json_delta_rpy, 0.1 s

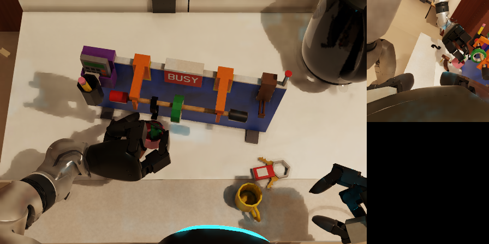R 201 -169 188, -7 94 -32, 88 21 43, 34, tips -30 63 127, -28 104 123, -56 44 54. L 325 99 123, 89 -40 -22, -41 -91 1, 51, tips 8 55 132, 6 115 136, 43 41 59. Camera 16 30 871, 40 2 -92, 10 -100 2

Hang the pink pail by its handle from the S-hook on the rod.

{"right": {"grip": 0.32}, "left": {"position": {"x": -0.1, "y": 0.5, "z": -0.2}, "grip": 0.42}}
